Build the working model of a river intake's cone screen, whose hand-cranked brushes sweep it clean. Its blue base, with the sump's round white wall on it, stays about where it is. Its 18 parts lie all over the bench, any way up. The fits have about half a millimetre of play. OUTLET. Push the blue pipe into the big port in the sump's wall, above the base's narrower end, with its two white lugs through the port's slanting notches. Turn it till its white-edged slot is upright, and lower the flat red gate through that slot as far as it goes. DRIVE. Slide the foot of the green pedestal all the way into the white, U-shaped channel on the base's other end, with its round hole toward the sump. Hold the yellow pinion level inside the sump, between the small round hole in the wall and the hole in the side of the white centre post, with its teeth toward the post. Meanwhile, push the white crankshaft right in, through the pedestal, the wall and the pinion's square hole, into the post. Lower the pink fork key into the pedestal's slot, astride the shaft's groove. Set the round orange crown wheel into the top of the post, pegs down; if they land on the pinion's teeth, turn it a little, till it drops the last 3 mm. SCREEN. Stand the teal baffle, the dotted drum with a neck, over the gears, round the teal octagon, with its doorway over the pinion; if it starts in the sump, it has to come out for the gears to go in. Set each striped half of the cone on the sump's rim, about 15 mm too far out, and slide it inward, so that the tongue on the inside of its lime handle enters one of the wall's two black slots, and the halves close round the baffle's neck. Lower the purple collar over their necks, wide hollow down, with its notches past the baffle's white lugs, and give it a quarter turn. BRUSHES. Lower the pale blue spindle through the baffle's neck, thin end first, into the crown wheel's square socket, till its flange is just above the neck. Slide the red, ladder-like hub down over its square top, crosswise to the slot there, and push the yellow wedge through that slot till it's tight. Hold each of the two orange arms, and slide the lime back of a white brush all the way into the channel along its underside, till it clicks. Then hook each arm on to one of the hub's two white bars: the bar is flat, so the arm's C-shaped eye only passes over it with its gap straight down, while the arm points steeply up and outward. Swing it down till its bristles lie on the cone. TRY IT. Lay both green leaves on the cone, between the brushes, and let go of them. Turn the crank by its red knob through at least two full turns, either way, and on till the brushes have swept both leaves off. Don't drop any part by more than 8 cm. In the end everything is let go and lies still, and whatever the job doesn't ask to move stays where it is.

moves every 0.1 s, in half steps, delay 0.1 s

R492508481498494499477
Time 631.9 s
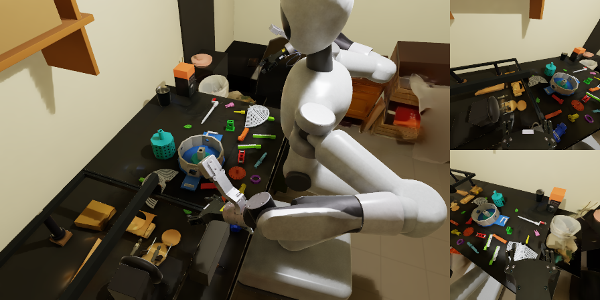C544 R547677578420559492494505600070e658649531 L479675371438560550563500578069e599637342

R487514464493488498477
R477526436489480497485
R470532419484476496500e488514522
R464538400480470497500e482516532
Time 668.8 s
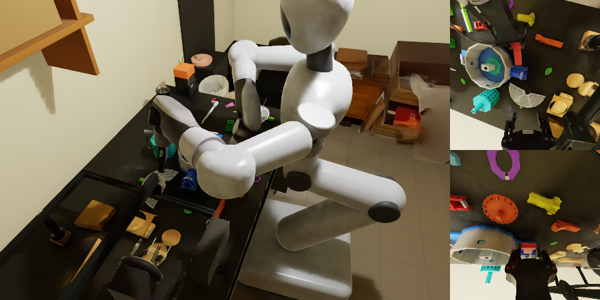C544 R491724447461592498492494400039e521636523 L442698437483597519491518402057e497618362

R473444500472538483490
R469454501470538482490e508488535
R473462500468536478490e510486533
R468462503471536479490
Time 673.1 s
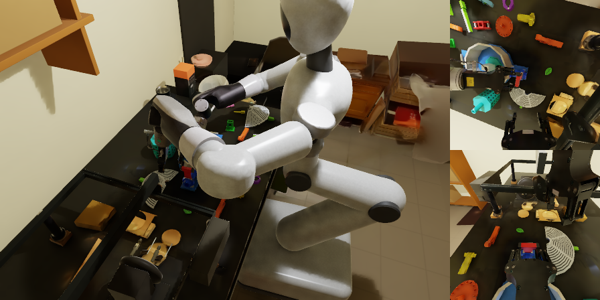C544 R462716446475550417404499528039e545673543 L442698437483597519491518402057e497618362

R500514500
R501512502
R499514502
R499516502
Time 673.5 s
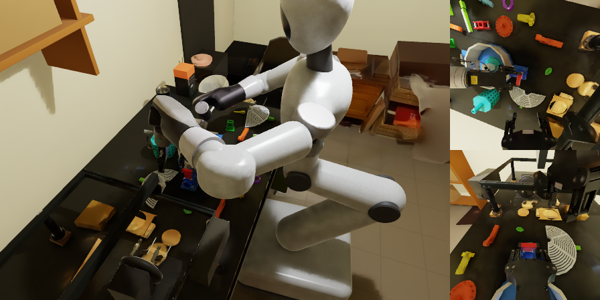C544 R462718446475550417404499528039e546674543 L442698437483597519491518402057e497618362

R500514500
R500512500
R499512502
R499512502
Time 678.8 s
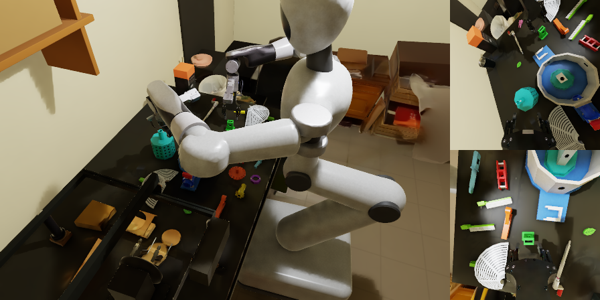C544 R508726543495596474402500519051e587648579 L437696485486587548559546433057e486628387

R498506499500500500493
R497512497500502500493
R499518496500502500495
R499520496
R499518496
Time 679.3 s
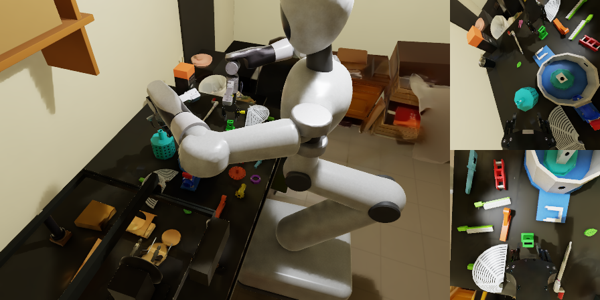C544 R508729542495596474402500519045e586649579 L437696485486587548559546433057e486628387

R499518496e492490502
R501518496e490488503
R498514499
R498514499
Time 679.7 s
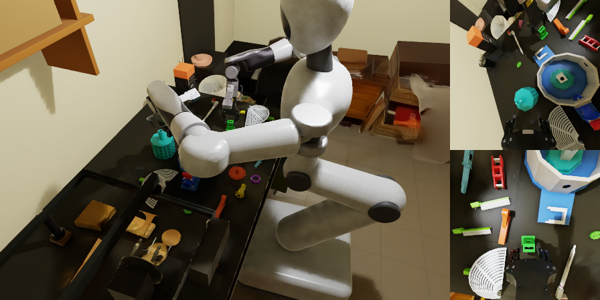C544 R508733541495596474402500519045e585649579 L437696485486587548559546433057e486628387

R498516494
R500518494
R500518494
R501512498
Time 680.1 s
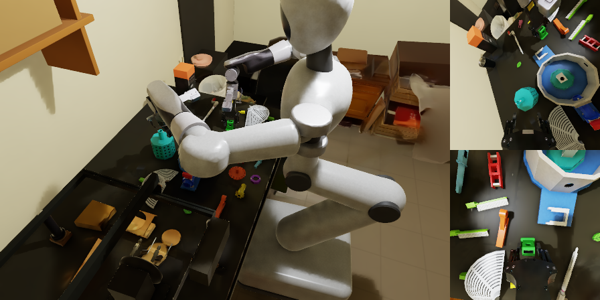C544 R507736541495596474402500520045e584650578 L437696485486587548559546433057e486628387

R500504500
hold
hold
hold
R500500500500500500460
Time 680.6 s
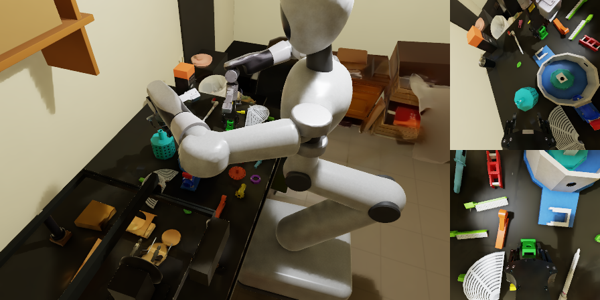C544 R508737540495596474402500520045e584650578 L437696485486587548559546433057e486628387

R500500500500500500460
R500500500500500500469
R500500500500500500471
R500500500500500500471
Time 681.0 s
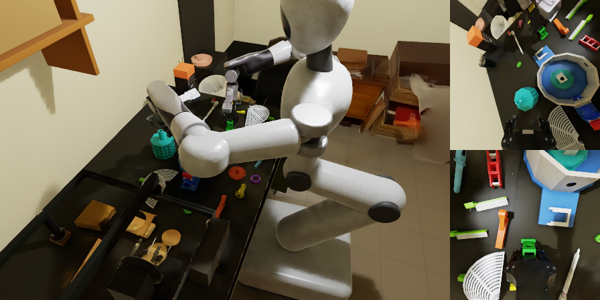C544 R508737540495596474402500520030e584650578 L437696485486587548559546434057e486628387

R500500500500500500471
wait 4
R500484500
R500466500
R498442499
R496430499
R489438491
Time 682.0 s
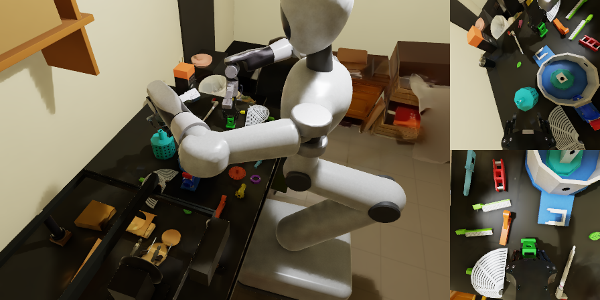C544 R508729540496597474402501519030e584648579 L437696485486587548559546434057e486628387

R487450483501502502490
R479472458501506502490
R470488440499506502490e461500495
R466496427499506502490e447504491
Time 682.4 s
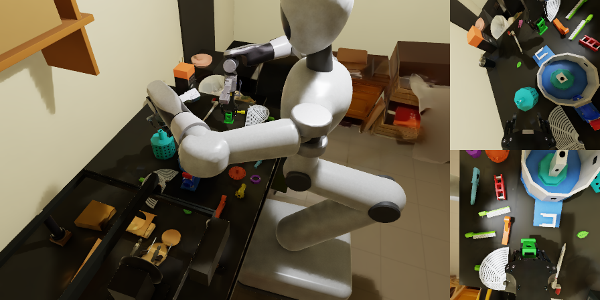C544 R505722535495597475403501523030e582647579 L437696485486587548559546434057e486628387

R462496428501506502490
R470504436500504500490
R479516452
R489538476500502500490
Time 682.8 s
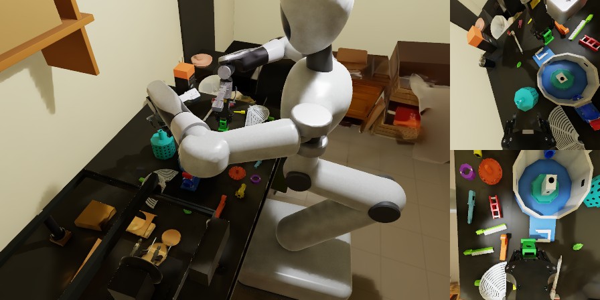C544 R498722522493597475404500527030e573649576 L437696485486587548559546434057e486628387

R497554488
R503552497
R503540497e495504497
R502520499e496496499
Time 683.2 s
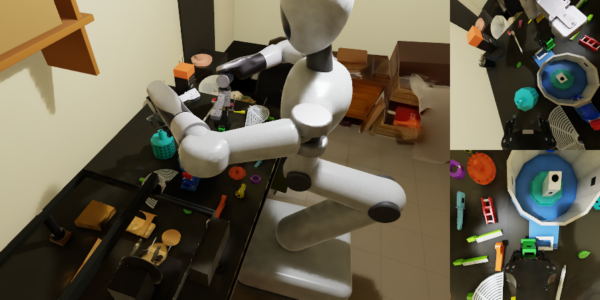C544 R497732520492597475404500528030e570653574 L437696485486587548559546434057e486628387

R500504500
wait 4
R501500502
R499502502498500501490
R499504502
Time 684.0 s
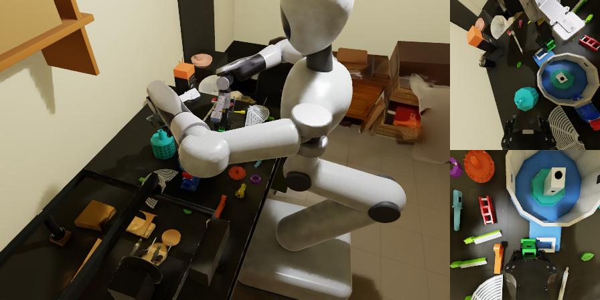C544 R497733520493597475404500528030e569653574 L437696485486587548559546434057e486628387

R497506505
R497504503
R496502501
R496502501
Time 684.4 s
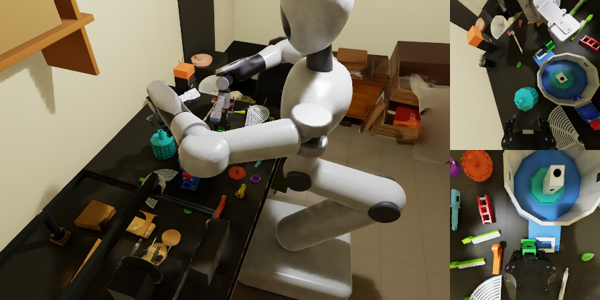C544 R497734521492596475404500528030e569653574 L437696485486587548559546434057e486628387

R494500502
R492500502
R492500502
R494500502e492488500
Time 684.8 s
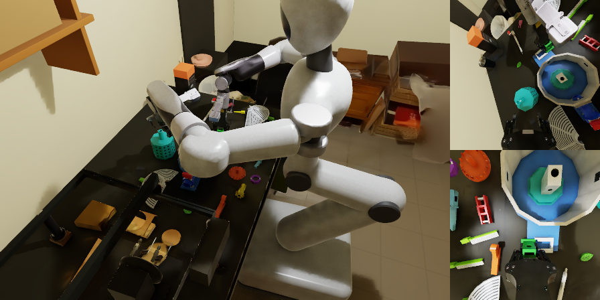C544 R495734521492596475404500528030e569653574 L437696485486587548559546434057e486628387

R494500502e492488500
R492498502
R492498502
R494500502
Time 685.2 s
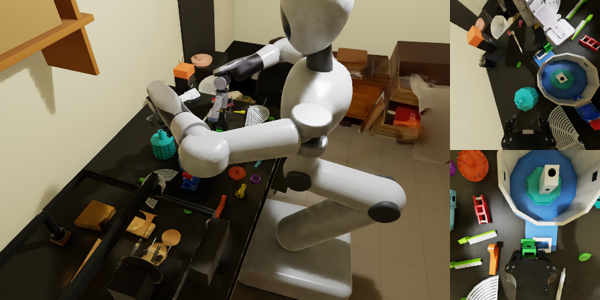C544 R494734521492596475404500528030e567652574 L437696485486587548559546434057e486628387

R494500502
R494500502
R494498502
R494498502
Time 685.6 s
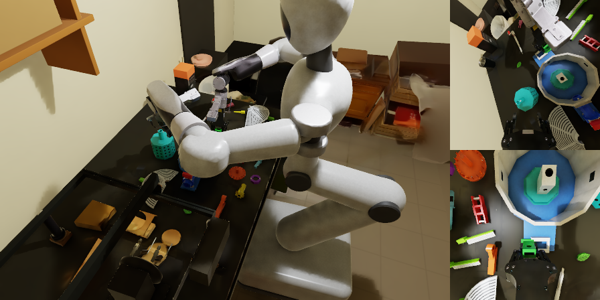C544 R493734522492596475404500528030e566652573 L437696485486587548559546434057e486628387

R494500502
R492500502
R492500502
R494498502
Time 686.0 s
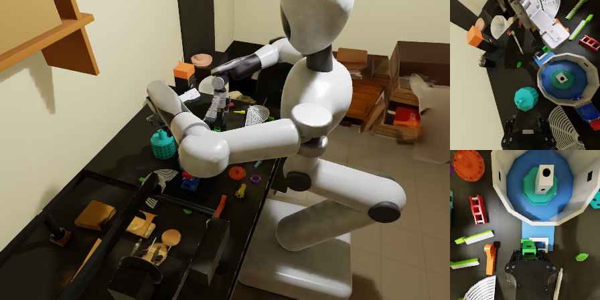C544 R491734522492596474404500528030e566652573 L437696485486587548559546434057e486628387

R494498502e492488500
R494500502e492488500
R490498503
R492498502
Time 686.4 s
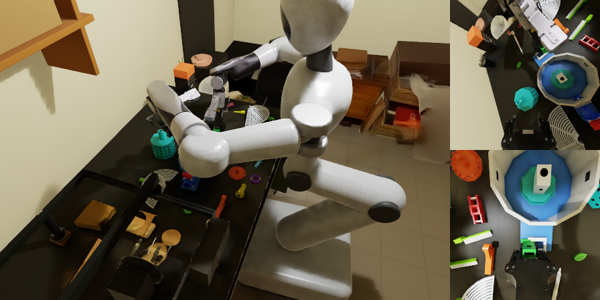C544 R490734522492596475404500528030e564650573 L437696485486587548559546434057e486628387

R494500502
R494500500
R494500502
R494498502
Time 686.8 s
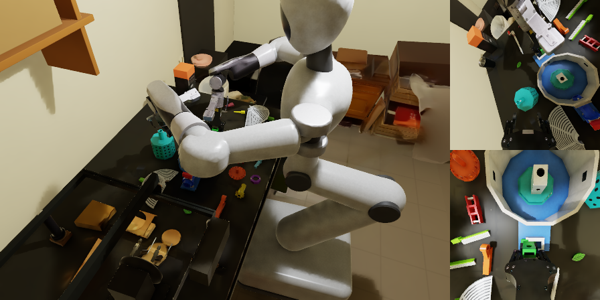C544 R489734523492596475404500528030e563650572 L437696485486587548559546434057e486628387

R494498502
R494500502
R492500502
R494500502
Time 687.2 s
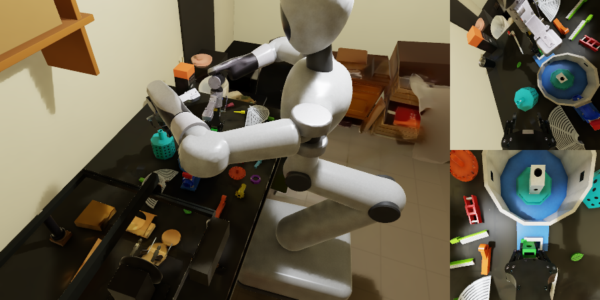C544 R488734523492596475404500528030e562650572 L437696485486587548559546434057e486628387

R494500502
R494500502
R494500502e492488500
R494500502e492488500
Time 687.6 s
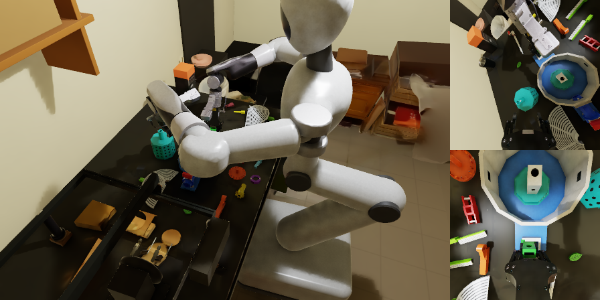C544 R486734523492596474404500528030e561650571 L437696485486587548559546434057e486628387

R492498502
R494498502
R494500502
R494500502
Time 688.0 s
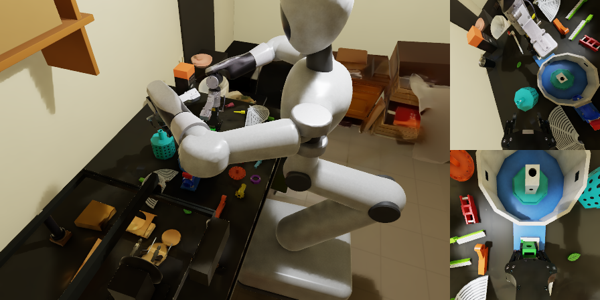C544 R485734524492596475404500528030e560649571 L437696485486587548559546434057e486628387

R494500502
R494500502
R492498502
R490498503
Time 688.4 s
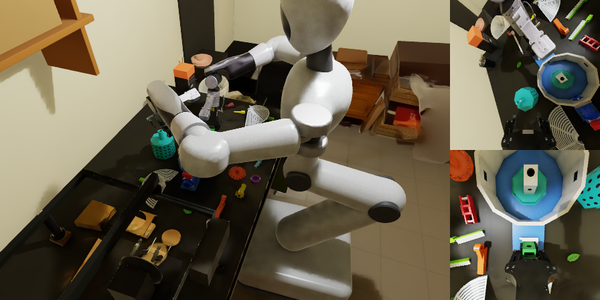C544 R485734524493596474404501528030e559649571 L437696485486587548559546434057e486628387

R490500503
R492500502
R500500500500500500490
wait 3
R498500501500500500514
R498500501500500500512
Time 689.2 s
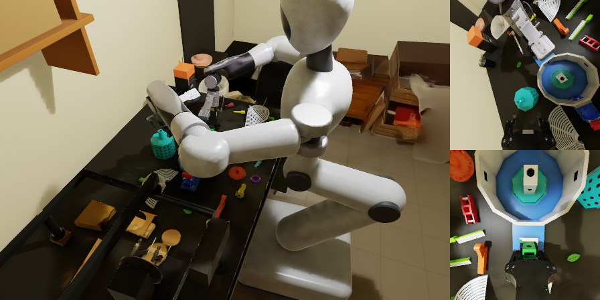C544 R485734524494596474404501528030e559649571 L437696485486587548559546434057e486628387

R500500500500500500510
hold
hold
hold
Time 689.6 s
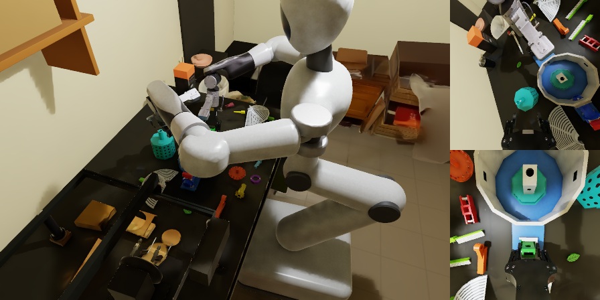C544 R484734524494596474404501528041e559649571 L437696485486587548559546434057e486628387

R501486504 L519502492494498493477
R502472508 L538502487486496489477
R501464512 L565502481479494485485
R501460510 L587502476473494479500
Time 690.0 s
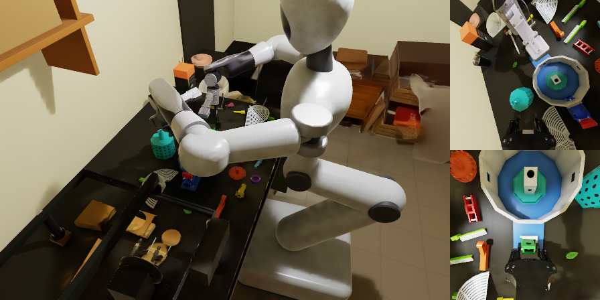C544 R485731525494596474404502528041e560647571 L442697483490591541564537433036e486627387

R500454515 L601508468476492476500
R502450520 L607514460481490478500
R501458537504502501500 L605524446494488479500
R501470552506504500500 L601528439503488480500
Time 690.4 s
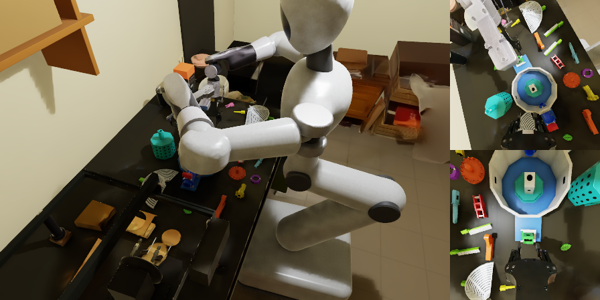C544 R486723529494597475404502528041e562643573 L463699475503596527573516434034e487625383

R503490574510506497500e512470511 L596538430512486484500
R505508593512506497500e509472508 L594540430516484485500
R503514610515508495500 L592544425518482484500
R505518622515508495500 L591546427521484486500
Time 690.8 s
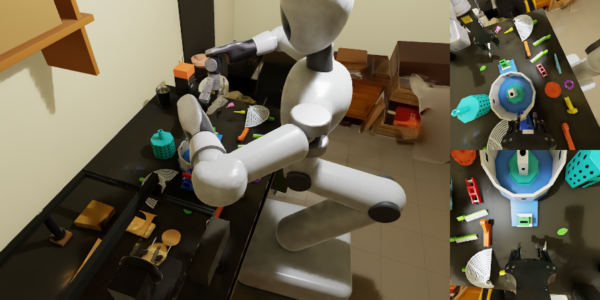C544 R486722544495598481405501531041e564639575 L482706462510593536581513443034e496630364

R505520624515508495500 L593550427518484484500
R508520625517510493500 L594554428516482483500
R509520621517510493500 L592562431511484480500e588514430
R506518617515508495500 L589568434506486479500e576510448
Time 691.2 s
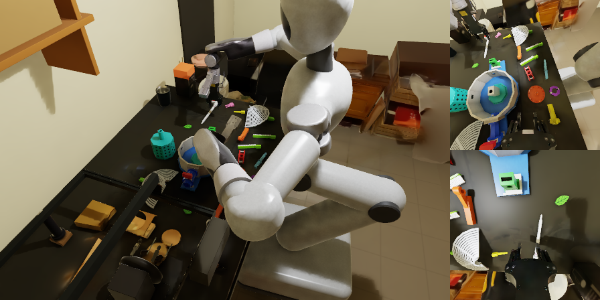C544 R488726569498600493407501536041e565638576 L499716448514585550588512455034e512635345

R505516601513506496500 L574564447503488482500
R505516588511506495500 L564558454501490483500
R506512561507504496500 L545544468500494487500
R504510543505504496500 L531532476498496492500
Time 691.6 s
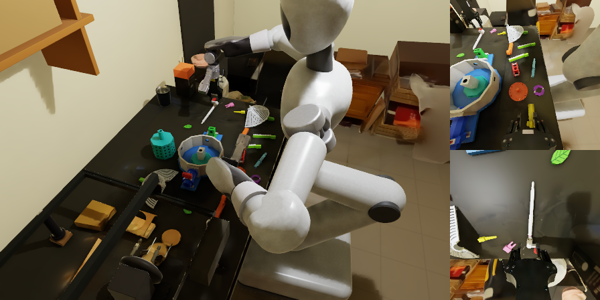C544 R488729589501600502408500540041e562638575 L513728439520581554593502463034e523636338

R504506520 L514516490
R504502505e496490499 L505506496
Re498490501
hold
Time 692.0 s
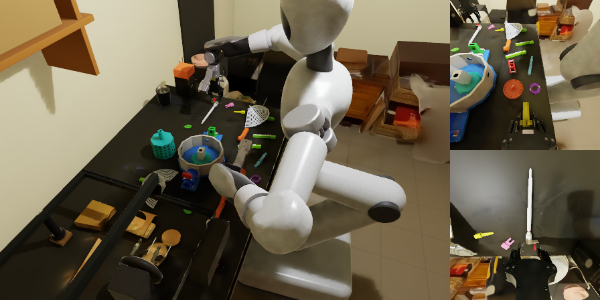C544 R489730593502600503409501541041e561638574 L516731437521581554593499464034e524636337

hold
hold
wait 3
R500508500500500500492 L501506504
R500516500502500499492 L502512508
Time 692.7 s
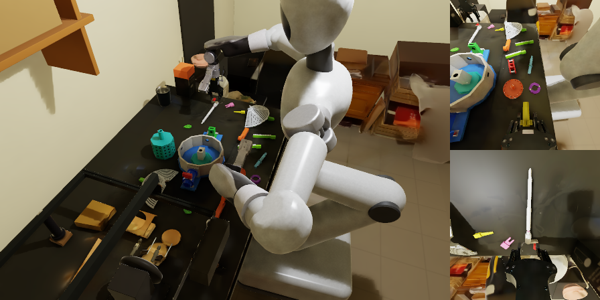C544 R489730592502600504409500541040e560638574 L516731437521581554593500464034e524636337

R501520502502500499494 L505516511502502501500
R501520504 L505516511
R502520506 L507516508
R501520504 L505514509
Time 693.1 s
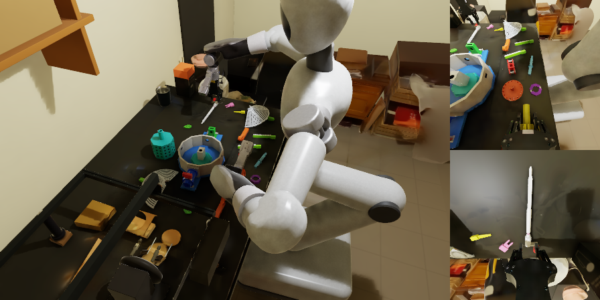C544 R488733592502600504408500540033e559639573 L517734439521581555593501463034e522638339

R502520501e491496497 L505514511
R502520501e491494497 L505516511
R500516508 L505516509
R500516506 L505516509
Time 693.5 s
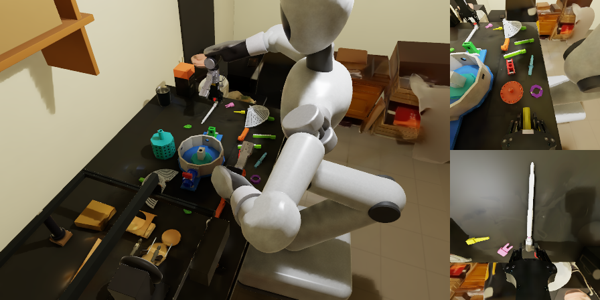C544 R489737592502600504408500540033e558639572 L517737441521581555593501463034e519640341

R503518503 L505516509
R503520503 L505516511
R501512502 L504510505
R501504502
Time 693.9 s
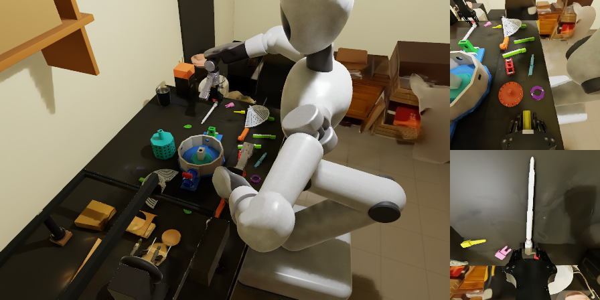C544 R489740593502600504408500540033e557641572 L518740443521581555593501463034e518642342

hold
hold
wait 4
R501502502500500500468 L500500500500500500465
R500502500500500500468 L500500500500500500465
